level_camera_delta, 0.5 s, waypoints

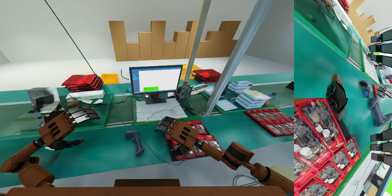R 160 632 320, 4 100 4, 2 4 -100, 114, tips -137 -29 146, -226 -162 111, -203 -194 107, -176 -221 94. L -427 556 355, 1 94 33, -1 -33 94, 121, tips -132 38 143, -217 178 106, -191 208 105, -162 233 93. Base. Camera 672, 0 61 79, 100 0 0

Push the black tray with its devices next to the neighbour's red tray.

R480487529499503501500t504499501i500500500m501500500r501500500 L500501500500500500500i501499501m500500500r501499501 B500500498
